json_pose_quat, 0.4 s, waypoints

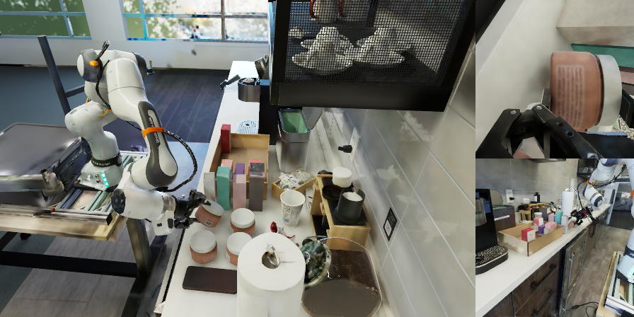R 506 -296 74, 54 58 -61, 45 42 79, 70. Camera 729 -1108 862, -10 83 -55, 99 12 0
{"arm": {"position": [0.506, -0.296, 0.074], "rotation": [0.151, 0.345, 0.829, 0.414], "gripper": 0.070}}

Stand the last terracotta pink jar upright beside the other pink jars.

{"arm": {"position": [0.512, -0.303, 0.072], "rotation": [0.169, 0.345, 0.826, 0.412], "gripper": 0.031}}
